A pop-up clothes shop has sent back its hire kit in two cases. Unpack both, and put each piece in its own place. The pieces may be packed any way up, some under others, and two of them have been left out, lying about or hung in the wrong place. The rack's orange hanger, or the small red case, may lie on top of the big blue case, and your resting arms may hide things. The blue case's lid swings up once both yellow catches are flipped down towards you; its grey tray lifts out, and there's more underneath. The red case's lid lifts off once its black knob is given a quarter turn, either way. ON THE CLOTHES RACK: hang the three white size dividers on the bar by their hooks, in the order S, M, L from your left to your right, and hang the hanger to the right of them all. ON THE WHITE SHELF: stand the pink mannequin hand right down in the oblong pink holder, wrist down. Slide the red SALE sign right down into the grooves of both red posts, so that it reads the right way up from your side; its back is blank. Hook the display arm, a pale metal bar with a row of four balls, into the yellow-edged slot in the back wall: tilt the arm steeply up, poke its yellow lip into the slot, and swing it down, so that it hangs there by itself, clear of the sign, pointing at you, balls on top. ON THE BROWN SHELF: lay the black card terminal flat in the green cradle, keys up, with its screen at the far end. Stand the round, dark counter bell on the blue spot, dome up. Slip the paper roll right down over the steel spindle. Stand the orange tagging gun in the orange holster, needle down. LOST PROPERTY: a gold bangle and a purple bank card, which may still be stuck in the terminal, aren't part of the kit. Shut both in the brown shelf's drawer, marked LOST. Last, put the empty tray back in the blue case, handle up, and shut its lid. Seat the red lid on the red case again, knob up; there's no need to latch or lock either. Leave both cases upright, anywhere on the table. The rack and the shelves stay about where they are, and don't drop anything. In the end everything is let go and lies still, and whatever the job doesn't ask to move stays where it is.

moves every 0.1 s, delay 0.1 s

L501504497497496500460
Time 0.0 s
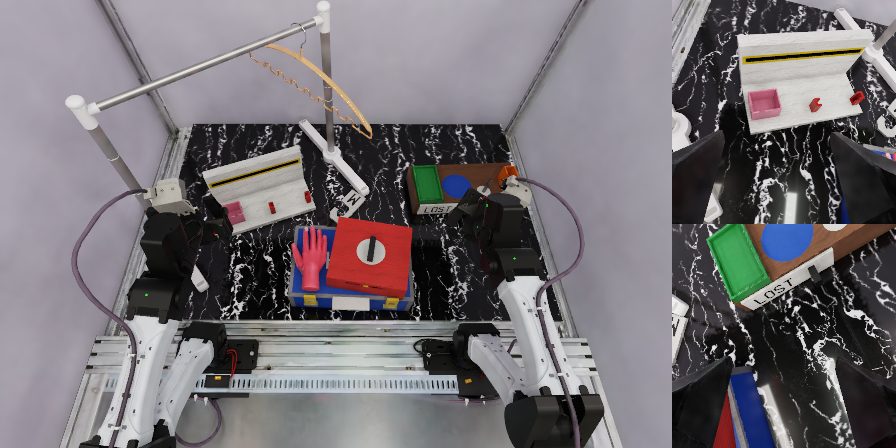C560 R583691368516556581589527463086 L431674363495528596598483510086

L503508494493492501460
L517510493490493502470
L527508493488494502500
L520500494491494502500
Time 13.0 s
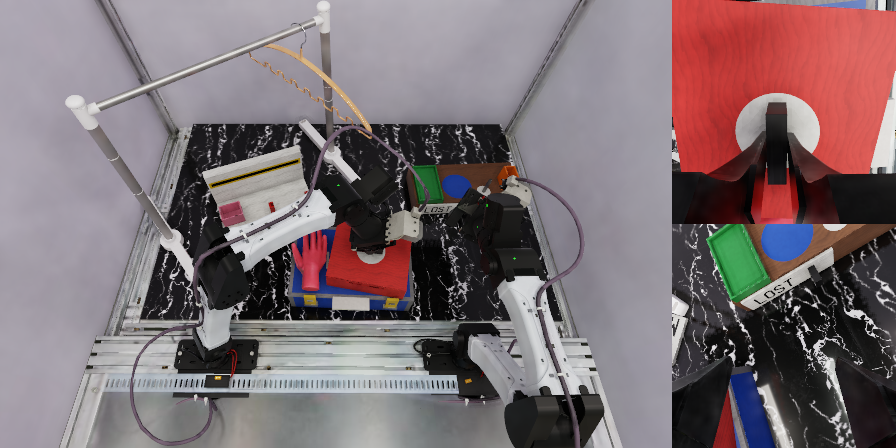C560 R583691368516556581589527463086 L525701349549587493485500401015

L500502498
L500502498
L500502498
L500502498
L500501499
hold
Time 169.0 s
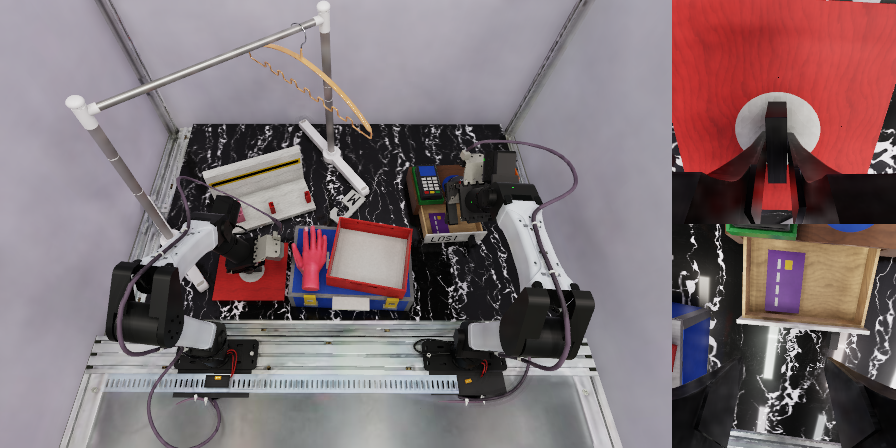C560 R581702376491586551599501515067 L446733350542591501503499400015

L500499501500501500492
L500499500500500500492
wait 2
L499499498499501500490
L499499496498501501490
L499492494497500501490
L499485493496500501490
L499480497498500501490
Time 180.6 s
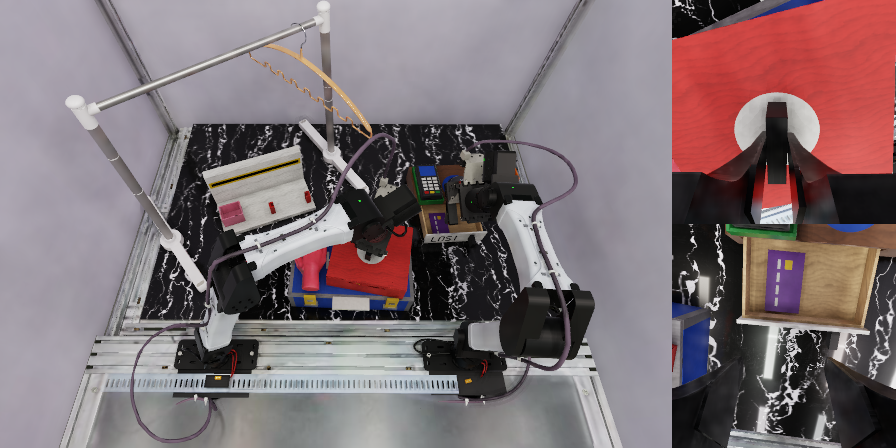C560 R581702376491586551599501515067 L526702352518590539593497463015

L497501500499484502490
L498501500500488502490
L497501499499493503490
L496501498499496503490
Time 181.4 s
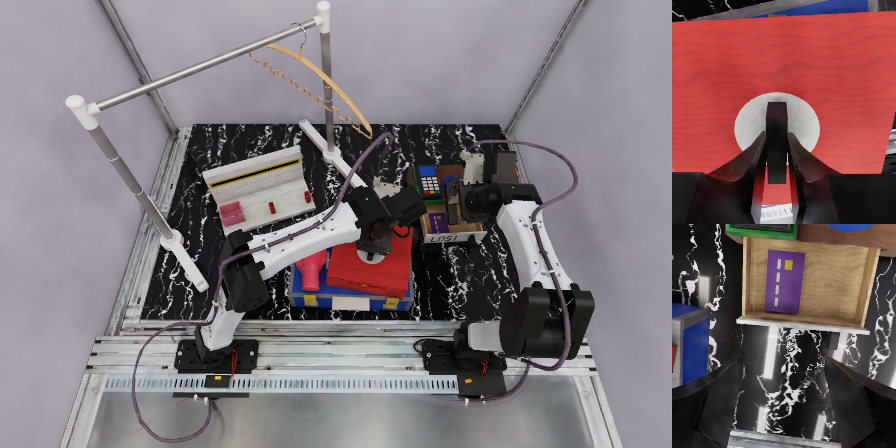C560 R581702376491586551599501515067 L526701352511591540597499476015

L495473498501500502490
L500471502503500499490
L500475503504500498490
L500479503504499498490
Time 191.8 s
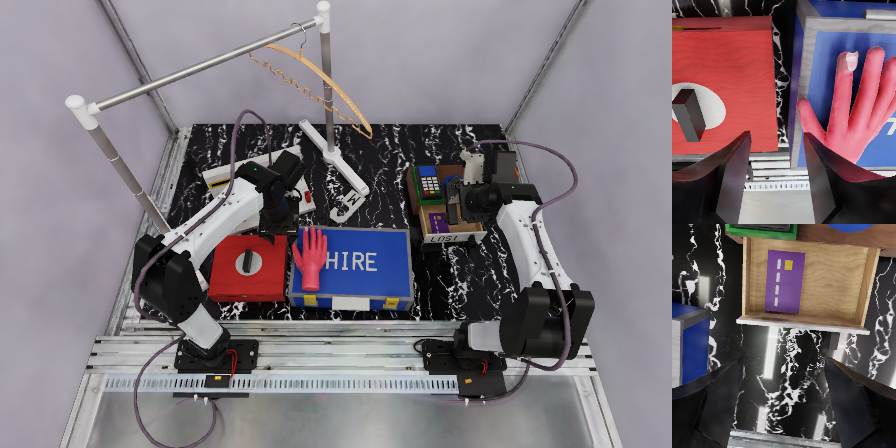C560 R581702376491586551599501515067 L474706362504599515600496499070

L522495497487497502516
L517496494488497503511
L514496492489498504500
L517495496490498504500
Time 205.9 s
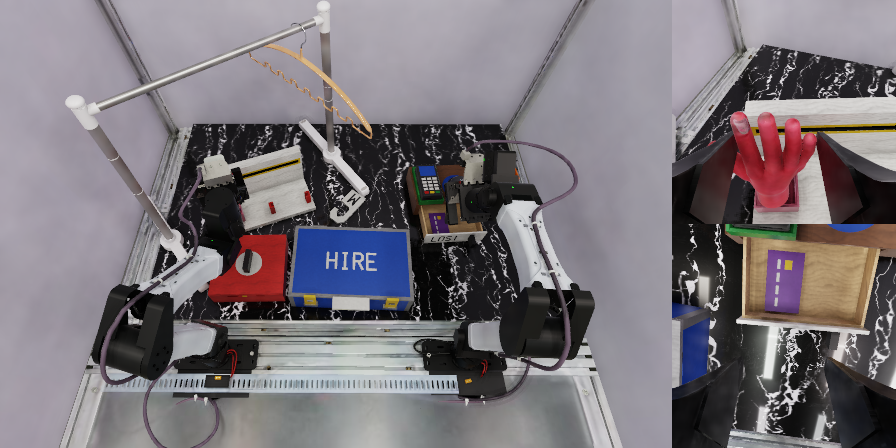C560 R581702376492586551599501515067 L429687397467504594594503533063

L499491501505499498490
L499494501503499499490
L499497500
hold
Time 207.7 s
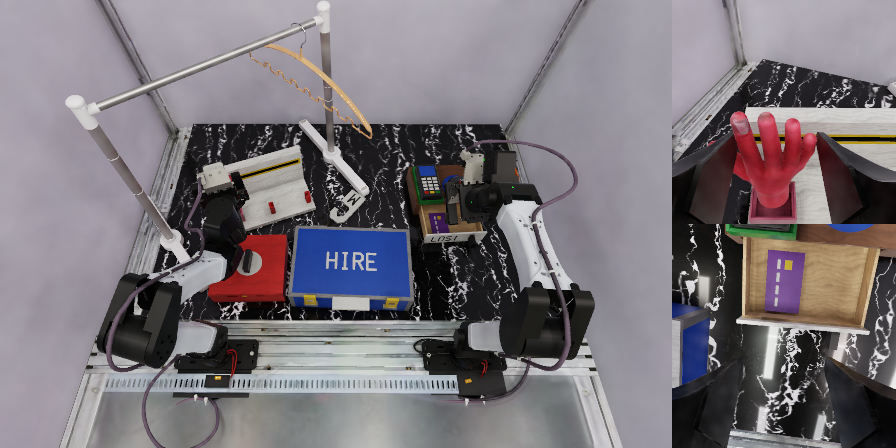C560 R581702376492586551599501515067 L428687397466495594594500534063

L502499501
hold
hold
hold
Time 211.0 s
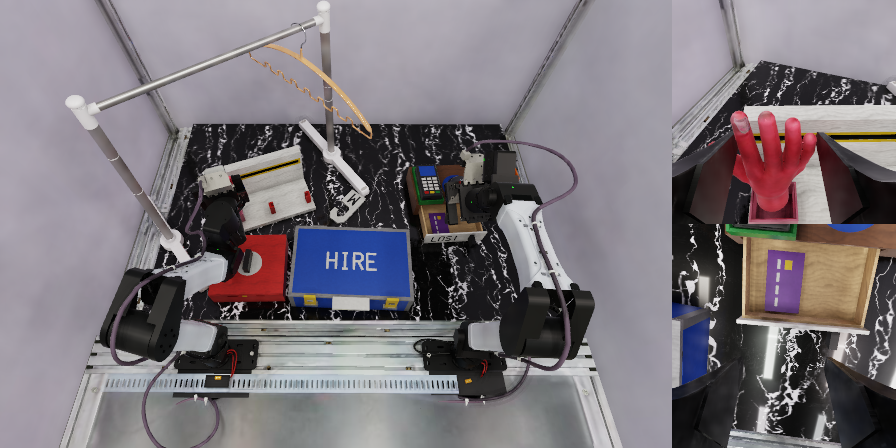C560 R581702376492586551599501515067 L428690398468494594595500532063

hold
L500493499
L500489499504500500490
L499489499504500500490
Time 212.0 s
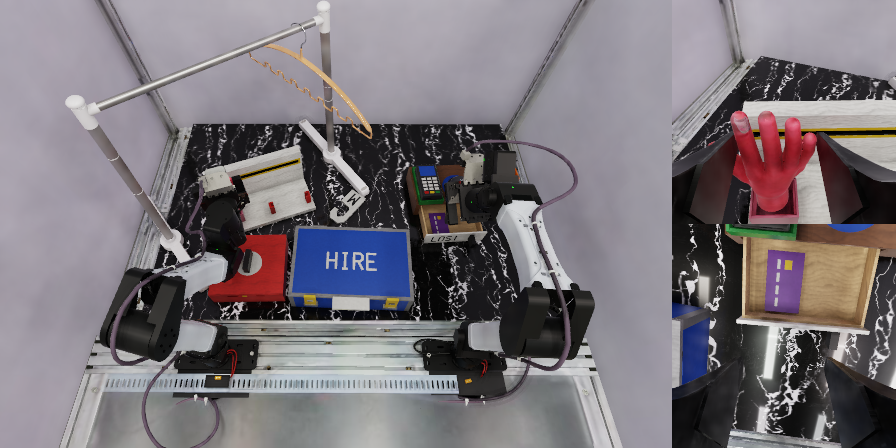C560 R581702376492586551599501515067 L428690397468494594595500532063

L501505499
L500508500
L500510501
L500512501
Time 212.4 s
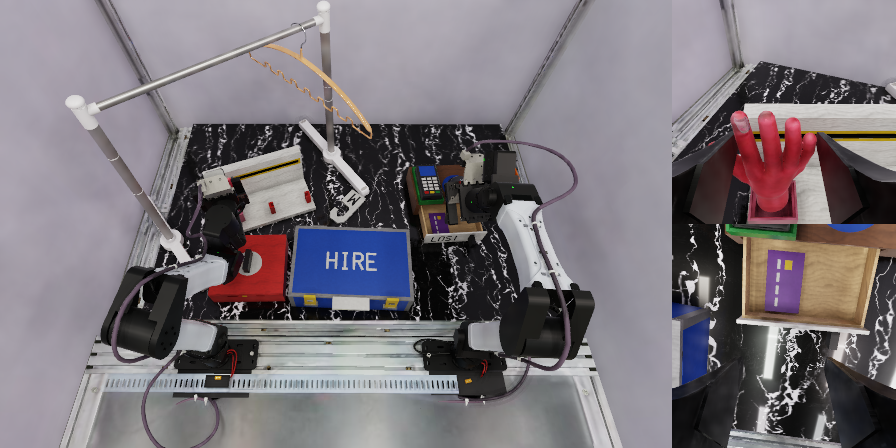C560 R581702376492586551599501515067 L428690397468492594595499532063

L500513502
L500513502
L500514502
L500513501497500501490
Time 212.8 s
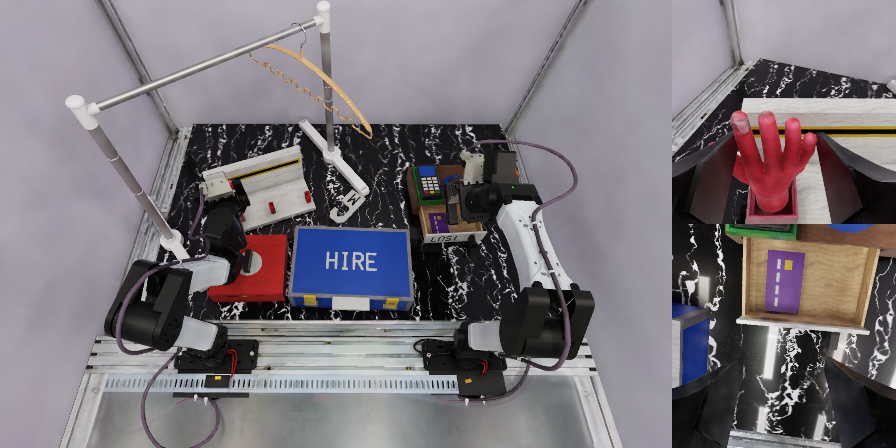C560 R581702376492586551599501515067 L428693397468492594595499532063

L499513500497500501490
L500514501496500501490
L500513501496500501490
L501511502496500501490
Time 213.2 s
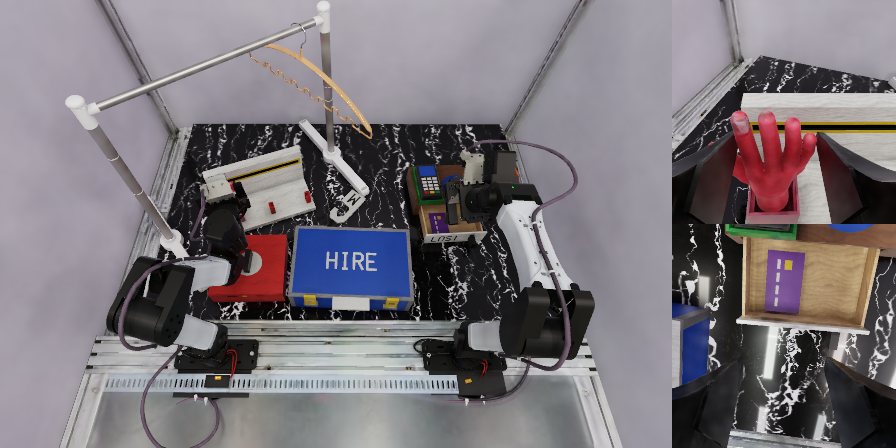C560 R581702376492586551599501515067 L428695397468493594595499532063

L500509501
L500509501
L500509501
L500509501
L500508501
L500506501
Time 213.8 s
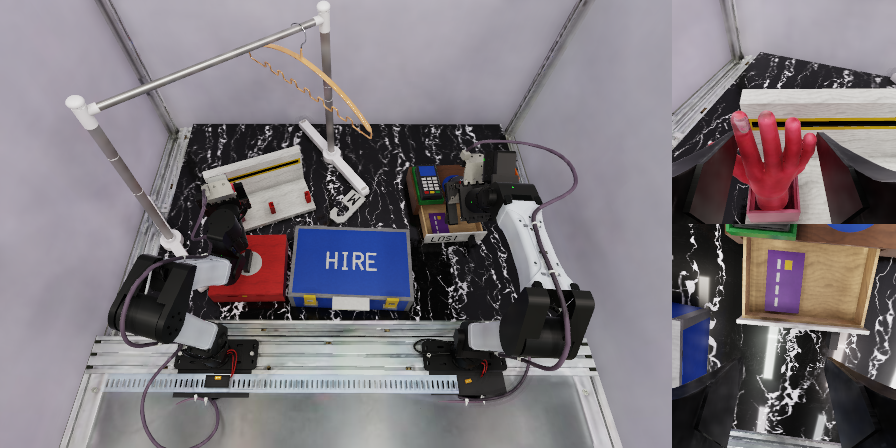C560 R581702376492586551599501515067 L428696397468494594595500532063

L500504500
L500502500
hold
hold
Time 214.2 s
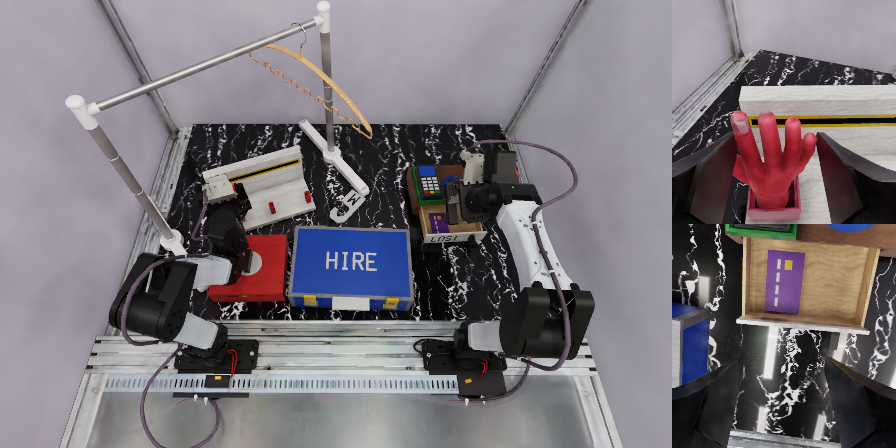C560 R581702376492586551599501515067 L428697397468494594595501532063

hold
hold
hold
hold
R496500490498505501514 L500500500500500500518
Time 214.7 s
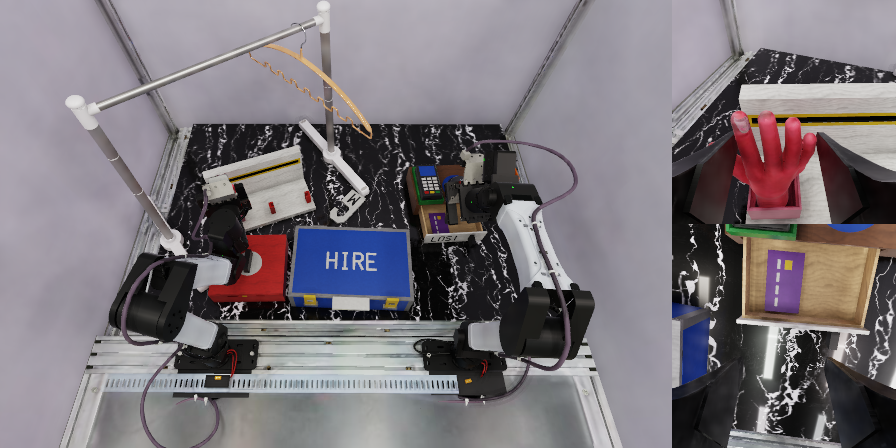C560 R581702376492586551599501515067 L428697397468495595595501532063

R491501480496510503514 L500500500500500500518
R485500467495515505510 L500501500500500500516
R479500456494517506500 L500502500
R479500454494518506500 L500503500499500501500
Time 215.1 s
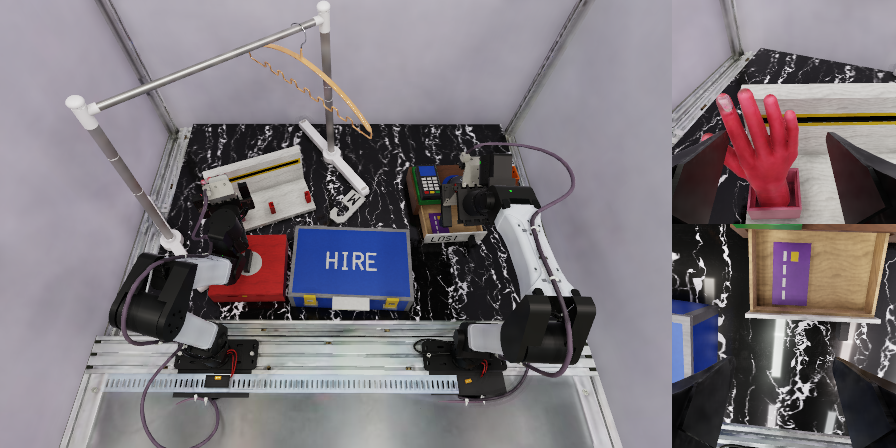C560 R577701371493586550600504507081 L428697397468495595595501532080

R477499455494518506500 L500502498498500501500
R477501456494519506500 L500500497
R476502456494519506500 L500499495497499501500
R473501460496519507500 L500494494
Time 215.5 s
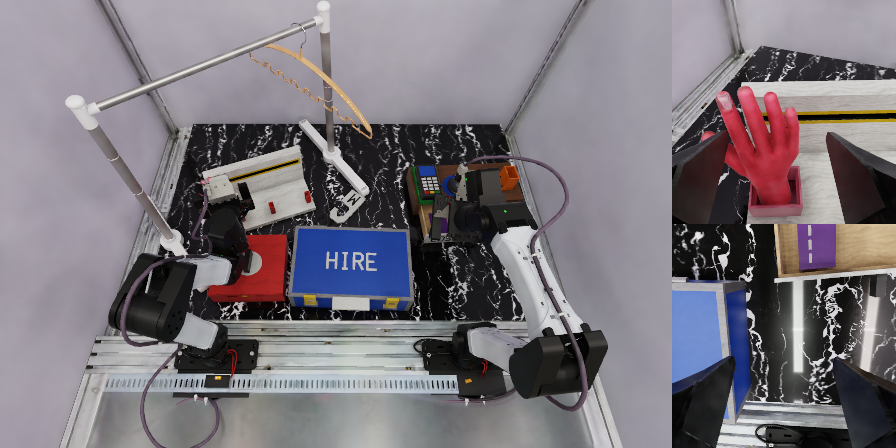C560 R568699359493587549599511495081 L428697397468496595595502532080

R470500466497520507500 L501492494
R470501473498519507500 L503492495
R468502484499518507500 L502493495
R468503493500517507500 L502492496
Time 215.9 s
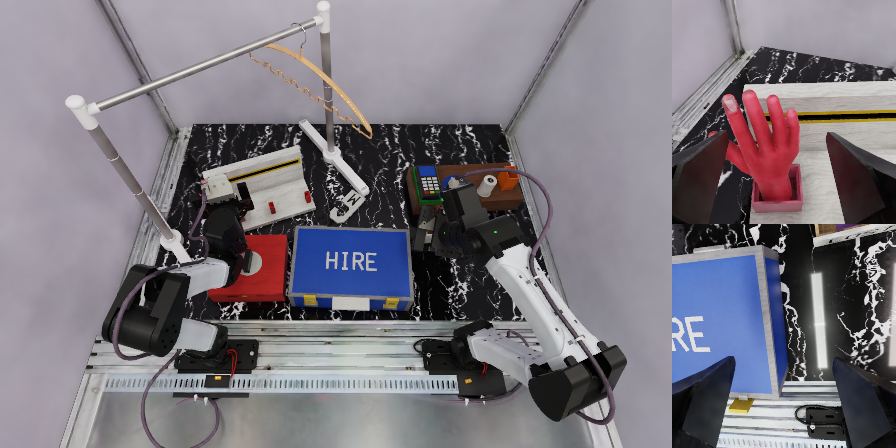C560 R556697350491586550597519486081 L429695395468497595595502532080

R465502501501516507500 L502491496
R472503505501514505500 L502491497
R471501515503513505500 L502490498
R468496523505511506500 L501489498
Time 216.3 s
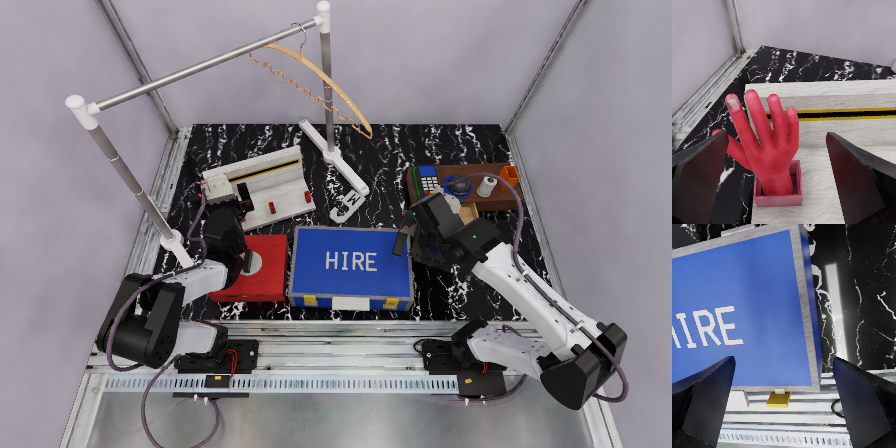C560 R546700349491587548595522477081 L429694393468498595595503532080

R462494529506510506500 L502488498
R467492527507508506500 L502487499
R467493529507508506500 L502487499
R468493531507508506500 L502487499500500500500
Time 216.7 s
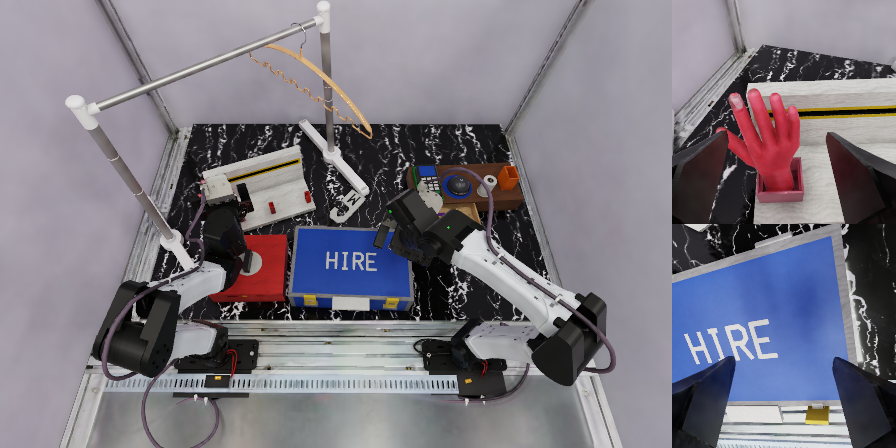C560 R535701354490586550593527473081 L429693392468499595595503532080

R462494535507508505500 L502486499
R471494528506506504500 L502487500
R471495528506507504500 L502491500499500500500
R470493529506508505500 L503496499496501500500
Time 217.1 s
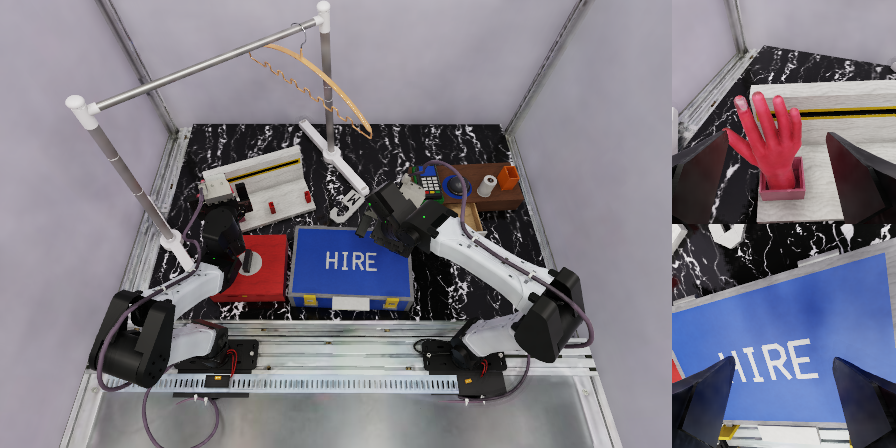C560 R526702361489585552591530470081 L429691391468499595595504532080

R463494534507509505500 L503496497495501500500
R471496527506507504500 L503494498497501500500
R473497526506507504500 L501493495495502499500
R472495527506508504500 L500493491492503498500
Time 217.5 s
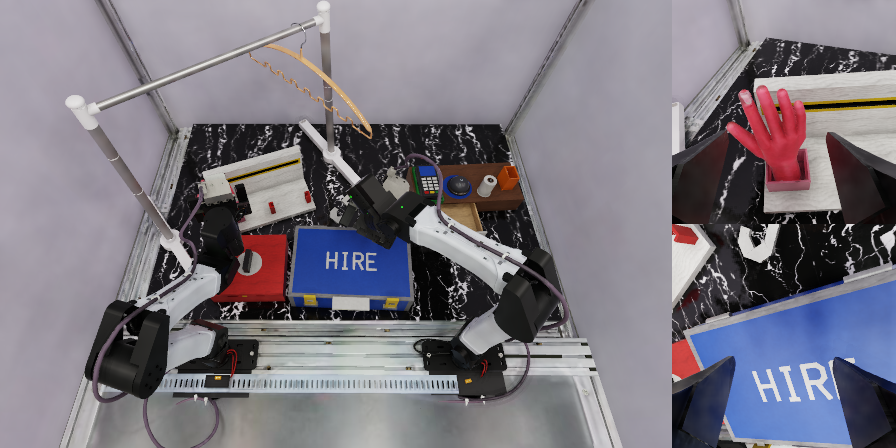C560 R517703368489583554588533467081 L428692389468504595595507531080

R465494532506508505500 L499491488491504498500
R460498534505508504500 L497484486492504496500
R462500533505508504500 L494484486492503496500
R463499532505509504500 L493485486492503496500
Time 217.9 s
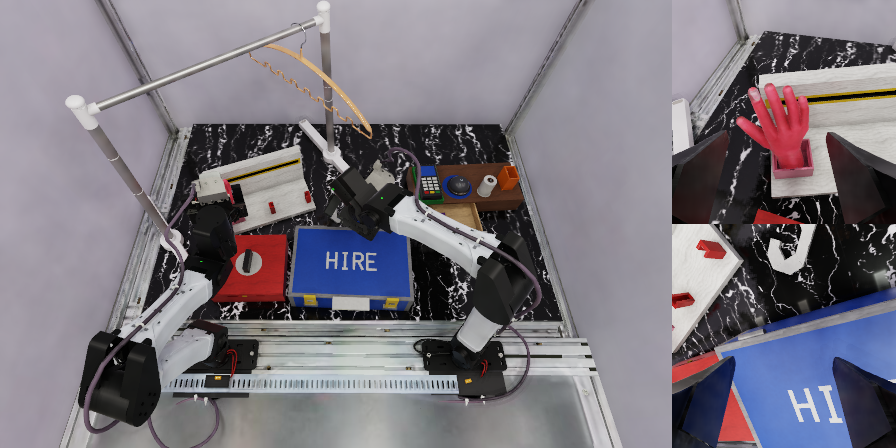C560 R505703377488582556585538463081 L427687384471510595596507528080

R464499531505509503500 L493482486493503496500
R464500532505509503500 L493481485493504495500
R467501529504509502500 L494480487494503495500
R473509529501510498500 L494479490497503496500
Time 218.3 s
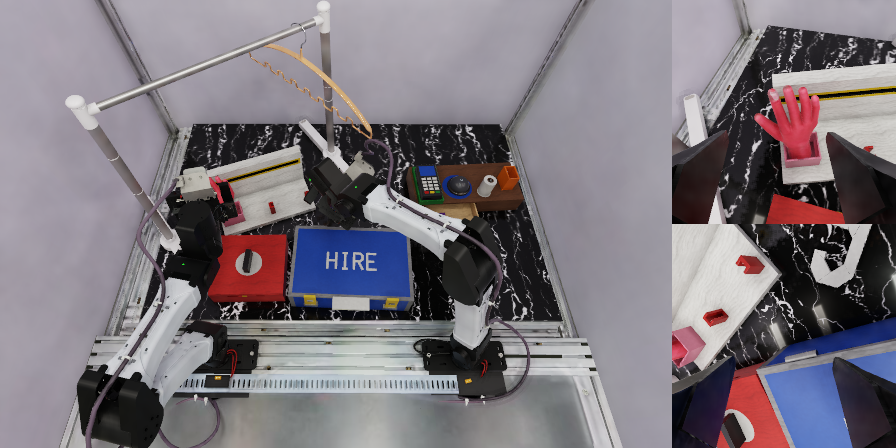C560 R492704387488579560581543460081 L423680380473515595596505527080

R476514528499510495500 L496478493499502496500
R486512520498509494500 L498485496499502497500
R500519515495509490500 L499486500501501498500
R512523511493509486500 L500487502503500498500
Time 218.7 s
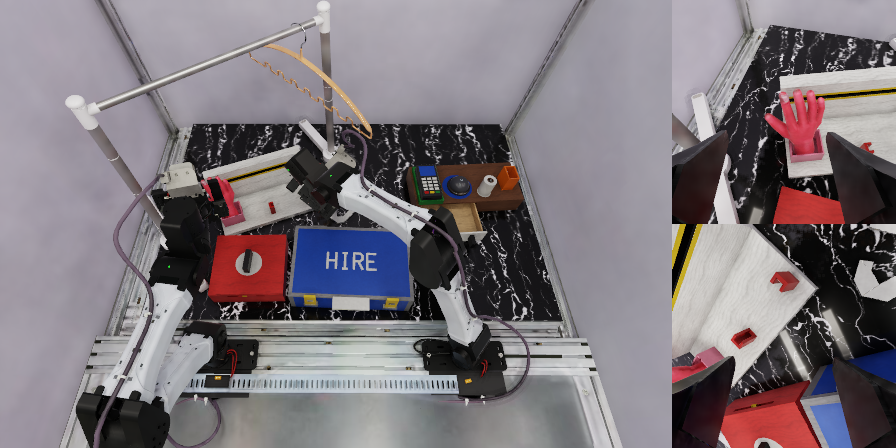C560 R484707395491580559579542455081 L422676378474517595597504526080

R524525512491510483500 L500488503504500498500
R538533509489510479500 L500488503504499498500
R540528502490509481500 L500488503504499498500
R545524501491508482500 L500488503504499498500
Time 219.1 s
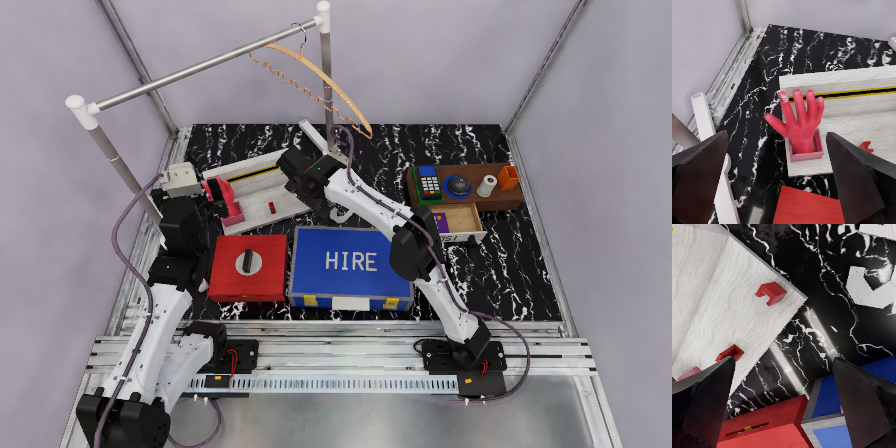C560 R487716398506586551580527446081 L422676377474517595597504525080

R542517500492507484500 L500488503504500498500
R538515501493506485500 L500488503504500498500
R532513502495506487500 L500488503504500498500
R530514501495505487500 L500489502504500499500
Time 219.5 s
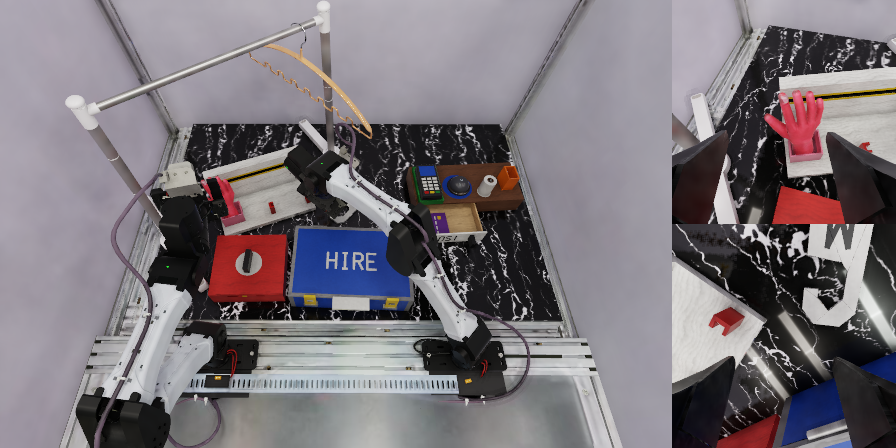C560 R495720399516588545579516441081 L422674378474516595597503526080

R527512500496504488500 L500492502503500499500
R525509501497504489500 L501496501
R524508501497504490500 L501498501
R523507502498504490500
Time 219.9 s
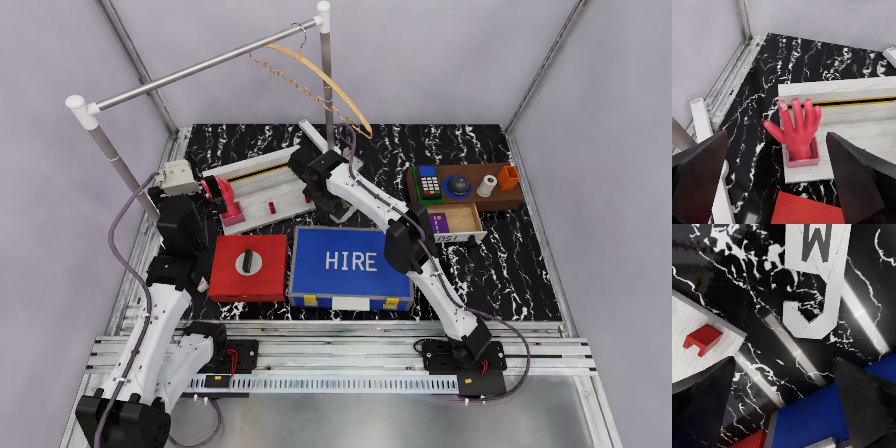C560 R499723399522589541579509439081 L422672378474514596597501526080

R520506502498503491500
R519506502499503492500
R518507503499503492500
R518506504499503493500
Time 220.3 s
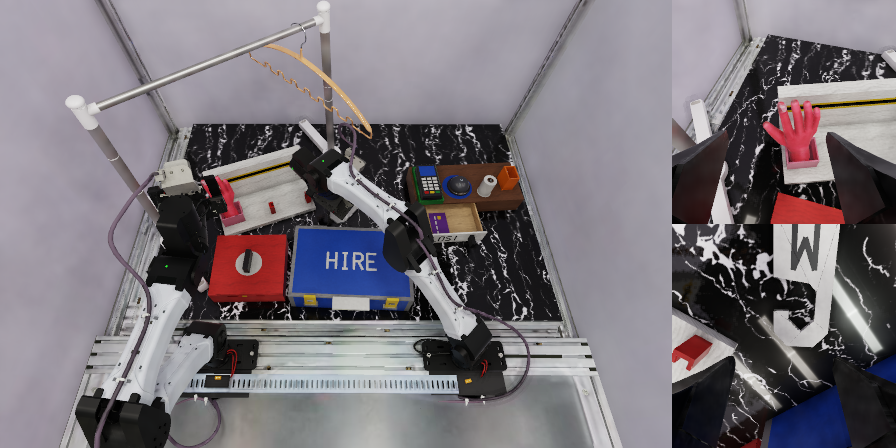C560 R501725399524589539578506438081 L422672378474514596597501526080

R517506503499503493500
R515505502499503493500
R513502501500502494500
R512501501500502494500
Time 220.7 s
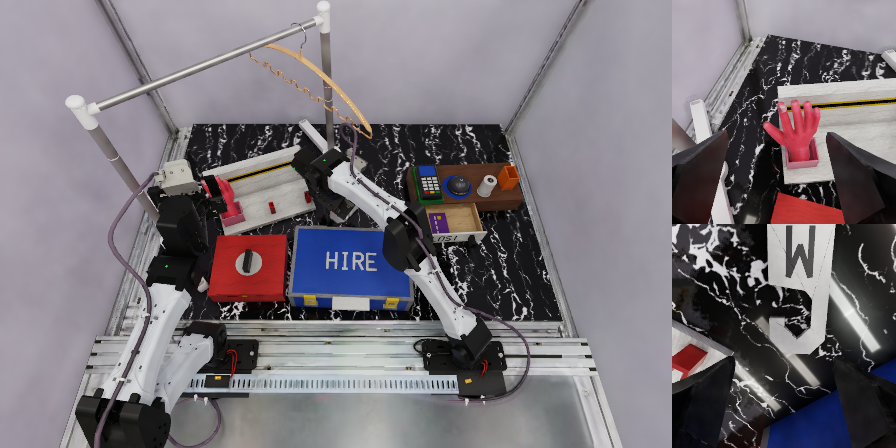C560 R502726400525589538578505437081 L422672378474514596597501526080

R513501500500502494500
R513501500500502494500
R511501500500502495500
R508501501500502496500
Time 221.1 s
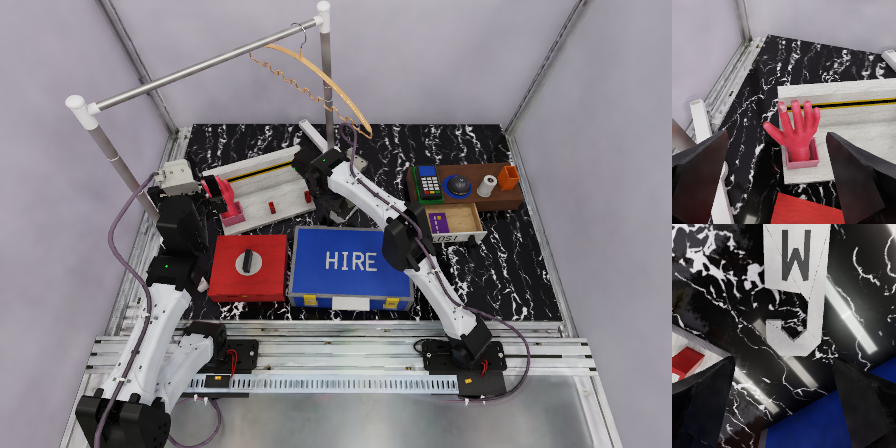C560 R504726400528588538578502437081 L422672378474513596597501526080

R505501501
R502500500
hold
hold
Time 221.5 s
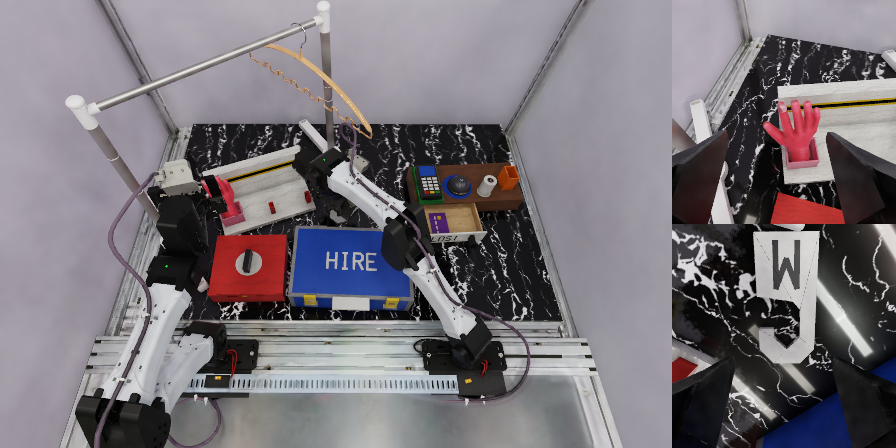C560 R505726400531587538577500436081 L422672378474513596597501526080

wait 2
R498503502501499502500
R497506505502499503500
R498509505502499503500
R497503508503499504500
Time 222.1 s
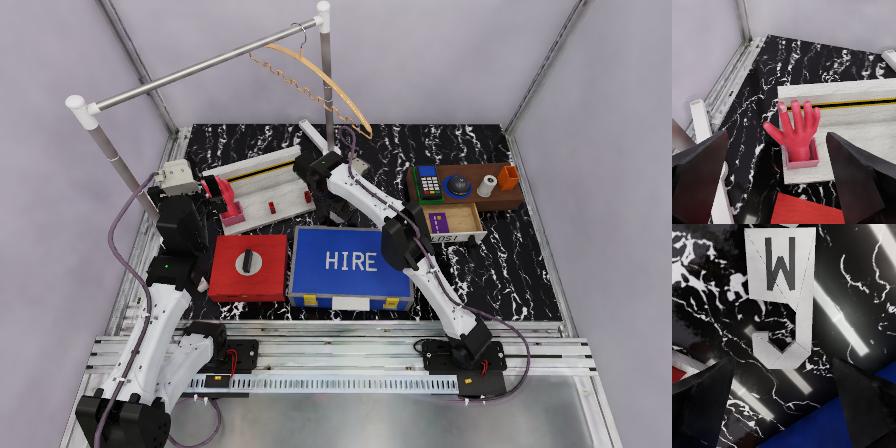C560 R506730400533587536577498436081 L422672378474513596597501526080

R496497508504498504500
R496494507504498504500
R496495505503498504500
R496493505503498504500
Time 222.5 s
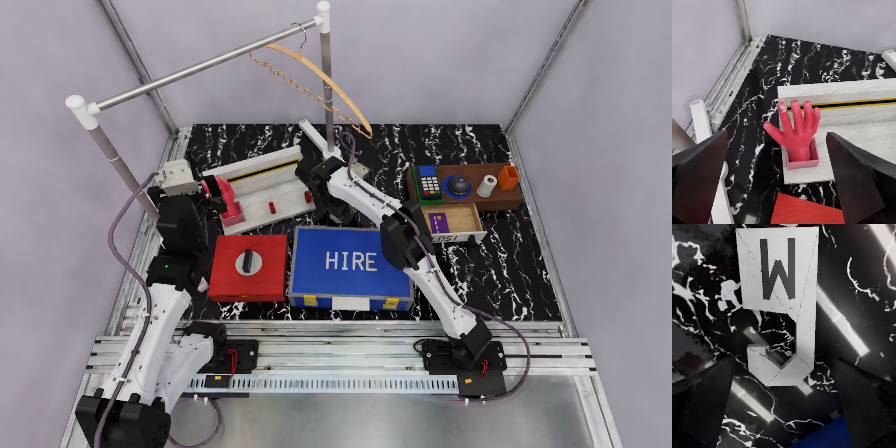C560 R507736400534587535576497435081 L422672378474513596597501526080

R496491506504498504500
R496492506504498504500
R497492505503498504500
R498495504502498503500
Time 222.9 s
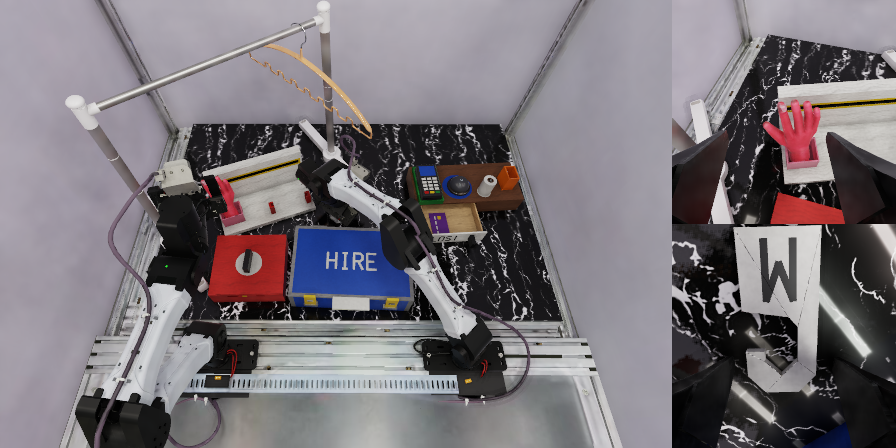C560 R507737401533587537576499435081 L422672378474513596597501526080

R500497503501498502500
R501499502
R501499502
R501499502
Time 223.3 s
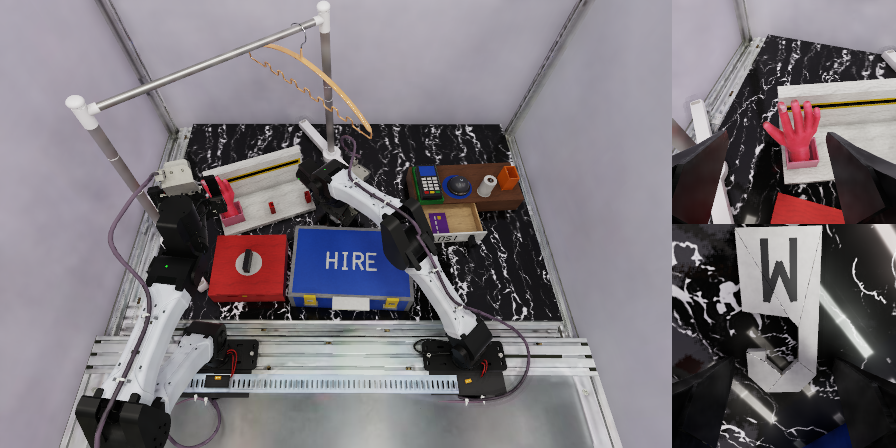C560 R507737401532587537576500435081 L422672378474513596597501526080

R501499502
R501499502
R501499501
hold
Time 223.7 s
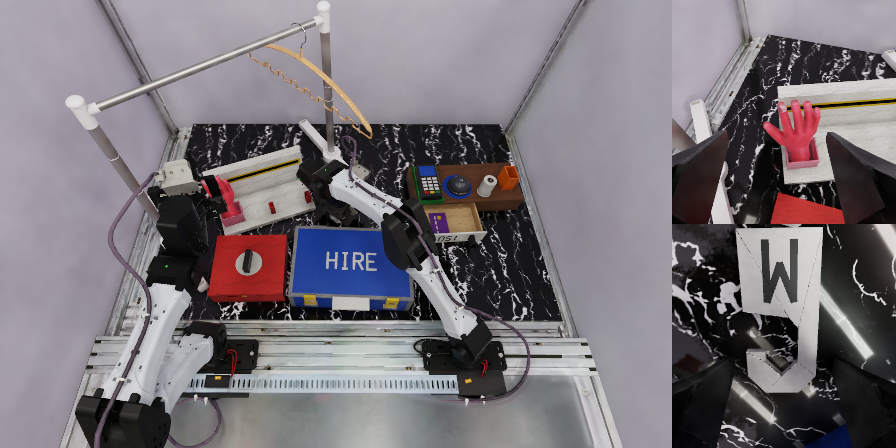C560 R507737401532587538577500436081 L422672378474513596597501526080

hold
R498499500
R498499499
R498499499499500501461
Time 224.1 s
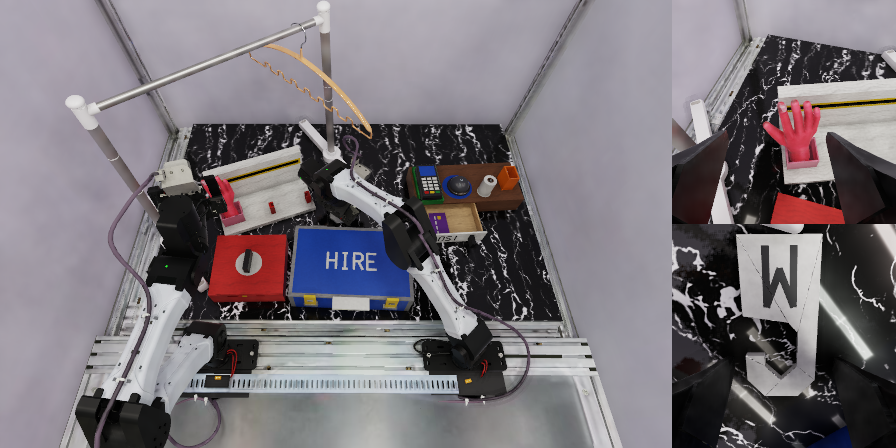C560 R508737401531587538577500436081 L422672378474513596597501526080

R497499499499500501461
R497499498499500501473
R496499499500500501486
R496499499500500501486
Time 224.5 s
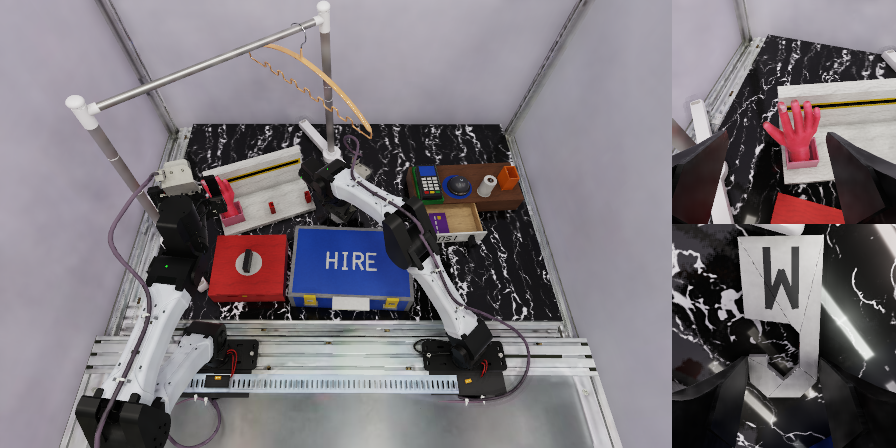C560 R507737402531587538577501436057 L422672378474513596597501526080

R496499499500500501486
R497499499
R497499499
R499499498499500500490
R501499497498500499490
R505493495498500497490
R508488493497500496490
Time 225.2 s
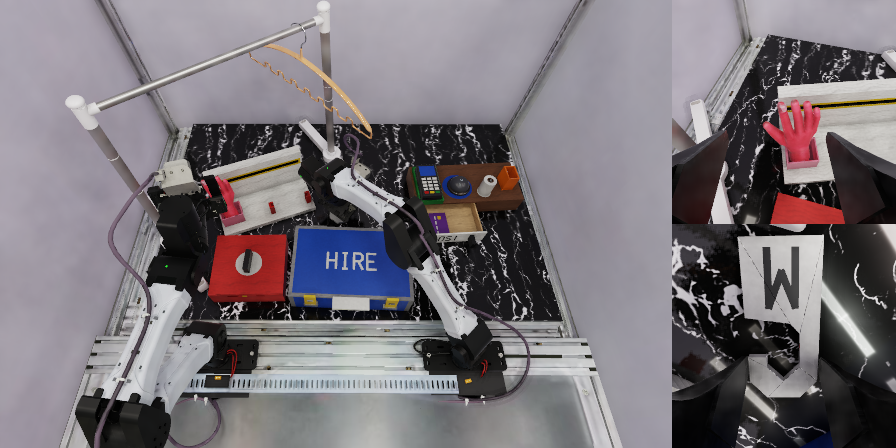C560 R507735401530588537577501436057 L422672378474513596597501526080

R508480493497500496490
R507473495498500496490
R503474500501500498490
R501482503502500499490
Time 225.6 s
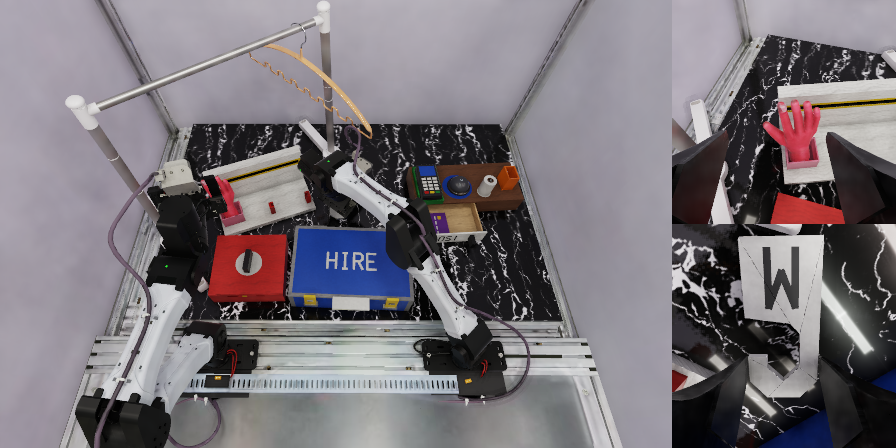C560 R506726401528588538577502436057 L422672378474513596597501526080

R504497501
R504503501500500497490
R504506500499500496490
R504507500499500496490
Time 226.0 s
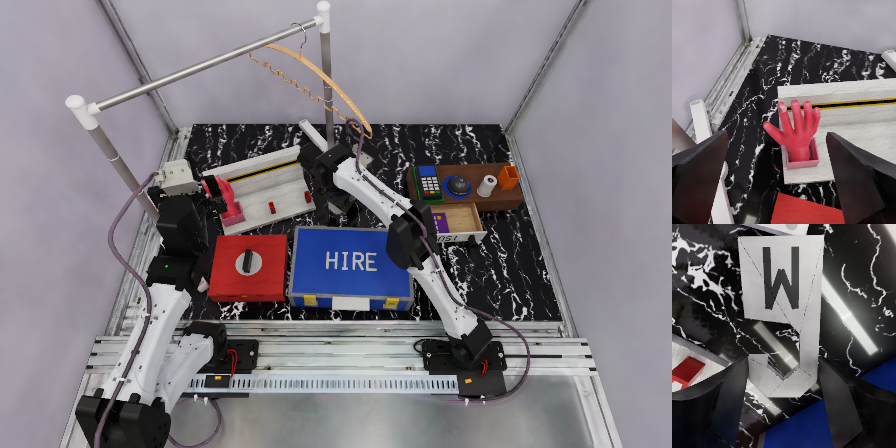C560 R506723402528588538577503436057 L422672378474513596597501526080

R504507501499500497490
R504508500499500497490
R504507500500500497490
R503507500500500497490
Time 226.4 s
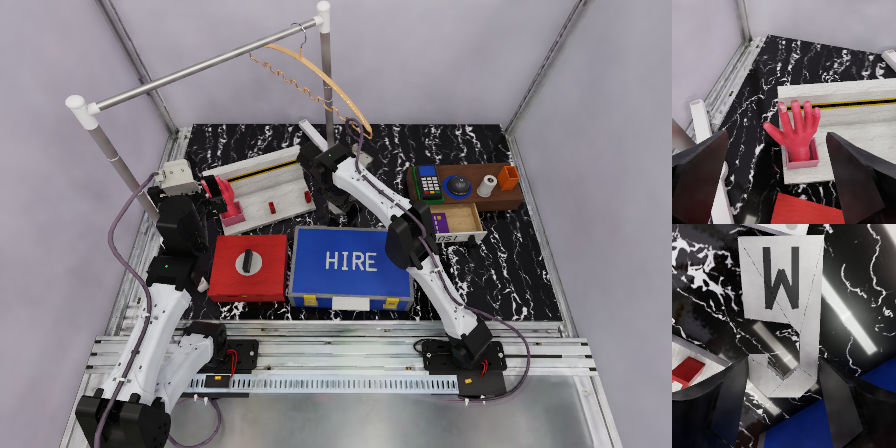C560 R506724402528588538577503436057 L422672378474513596597501526080

R503506500
R503504501
R503503501
R503501501
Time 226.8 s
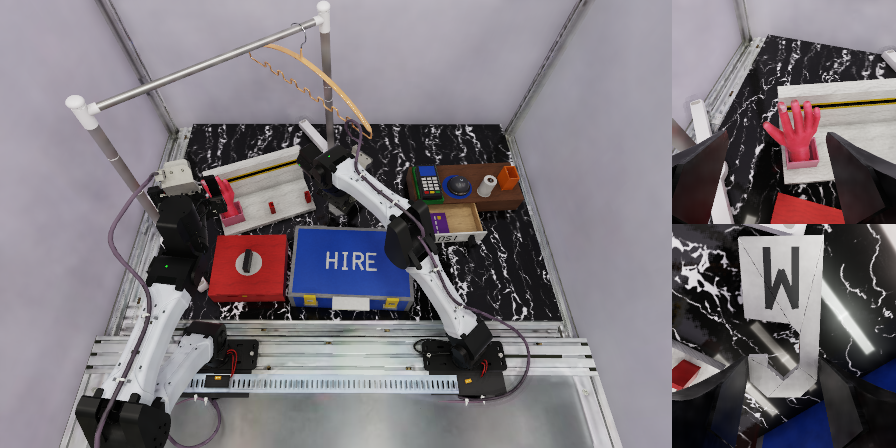C560 R507725401530588537577501436057 L422672378474513596597501526080

R502500501
R501498502
R499496502
R499496502
